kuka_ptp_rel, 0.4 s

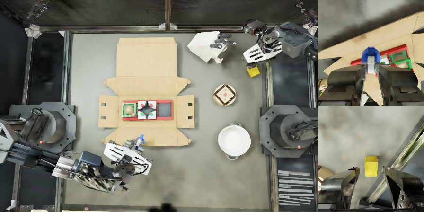R joints -66 3 33 -2 61 3, 259 -350 52, -13 -6 -99, 40 -92 1, 44. L joints -23 6 18 25 69 83, -52 97 132, 34 -15 -93, 38 92 -1, 10. Camera 4 4 860, 10 3 -99, 2 -100 -3

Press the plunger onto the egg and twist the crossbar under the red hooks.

R: GRIP(44.1)
L: PTP_REL {A1 5.85, A2 -5.31, A3 6.42, A4 0.52, A5 -3.26, A6 4.75}
L: GRIP(0.0)
